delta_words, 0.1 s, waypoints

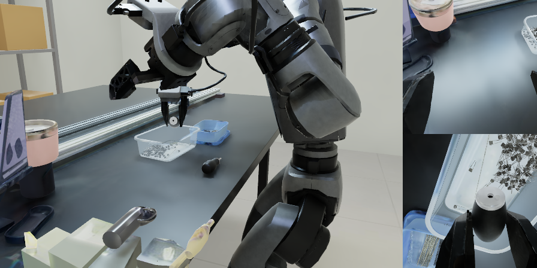R -65 200 779, -1 100 -2, -100 -1 5, 27. L -84 73 467, -59 56 58, 68 -4 73, 80. Camera 269, 0 28 96, 100 0 0

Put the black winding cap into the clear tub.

R left 8 down 19 near 11 tipnear 5 ccw 2 tipleft 3 close 7 L right 0
